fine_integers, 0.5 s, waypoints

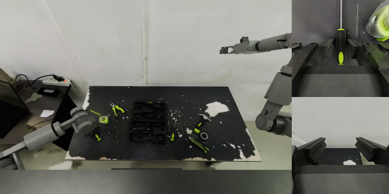R 740 -441 461, 74 1 -67, 1 -100 -1, 73. L 463 352 22, 10 10 -99, 66 -75 -1, 36. Base. Camera 107 0 919, 59 0 -81, 0 -100 0
73973,-44062,46145,-28579,-22,-12751,7343,46306,35192,2180,-28828,-10816,-1982,3556,0,0,0

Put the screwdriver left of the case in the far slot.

73983,-44037,46149,-28571,-34,-12751,7342,45856,35022,3538,-28836,-10740,-1913,0,0,-1,0
